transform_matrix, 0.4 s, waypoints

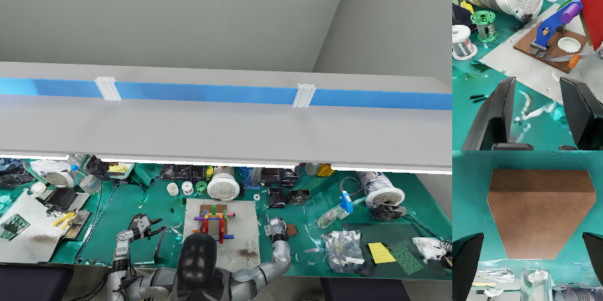R 293 -396 28, 10 -48 -87, 98 20 0, 81. L 233 252 156, 55 -75 -37, -81 -59 1, 37. Camera -48 -66 1090, 64 3 -76, 7 -100 2
right matrix: -0.171 0.980 0.103 0.293 0.853 0.200 -0.482 -0.396 -0.492 0.005 -0.870 0.028; gripper: 0.081
left matrix: 0.227 -0.805 0.548 0.233 -0.294 -0.593 -0.749 0.252 0.928 0.009 -0.372 0.156; gripper: 0.037

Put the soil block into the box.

right matrix: -0.173 0.979 0.104 0.294 0.850 0.202 -0.486 -0.406 -0.497 0.004 -0.868 0.015
left matrix: 0.227 -0.804 0.549 0.233 -0.294 -0.595 -0.748 0.252 0.928 0.008 -0.372 0.156; gripper: 0.038
